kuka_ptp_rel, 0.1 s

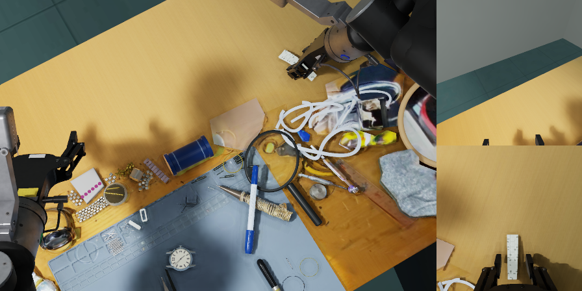R joints 71 28 -99 -49 68 41 20, 588 -181 23, 27 22 -94, 63 -78 0, 35. L joints 9 17 2 -126 -23 60 7, 463 220 179, 80 -12 -59, -14 -99 0, 70. Camera 158 39 997, 30 -6 -95, -18 -98 0

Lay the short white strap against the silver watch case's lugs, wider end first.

R: PTP_REL {A1 -0.25, A2 -0.48, A3 -0.13, A4 0.90, A5 -0.17, A6 -0.40, A7 0.37}
R: GRIP(34.8)
